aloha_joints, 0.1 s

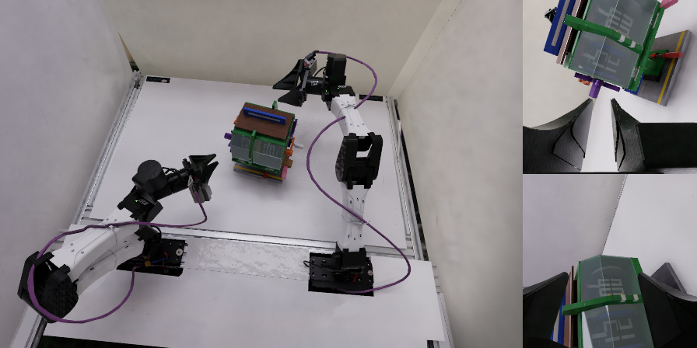R joints 8 136 124 -13 -67 48, 524 -56 234, 20 96 -17, 28 -22 -93, 87. L joints -27 40 16 20 31 60, 243 121 210, 55 -83 -6, -46 -25 -85, 24. Camera -161 -50 922, 47 3 -88, 10 -99 2
[-0.468, 0.700, 0.278, 0.356, 0.534, 1.048, 0.28, 0.140, 2.378, 2.159, -0.225, -1.175, 0.831, 0.99]

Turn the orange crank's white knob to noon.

done
